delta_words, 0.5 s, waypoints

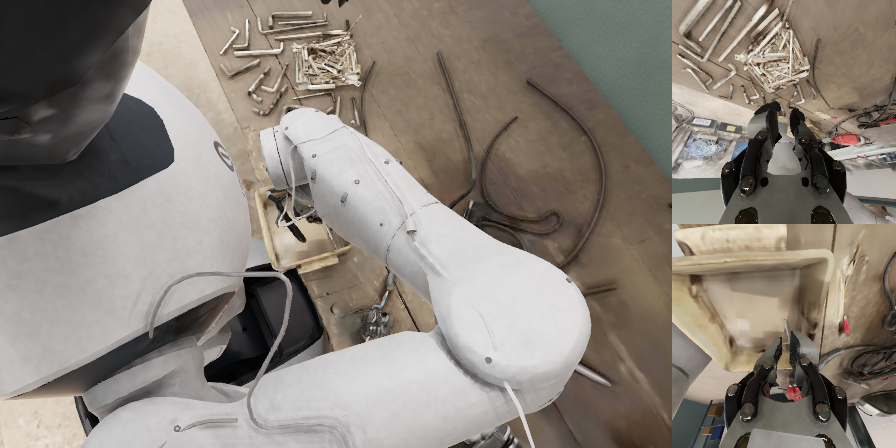R -18 719 263, 6 100 2, 96 -7 26, 10. L 5 602 644, -6 98 -18, 90 -3 -43, 12. Camera 775, 0 94 33, 100 0 0

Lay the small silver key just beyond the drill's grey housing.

R right 1 down 44 near 4 tipaway 1 ccw 3 tipright 4 close 1 L right 0 tipaway 0
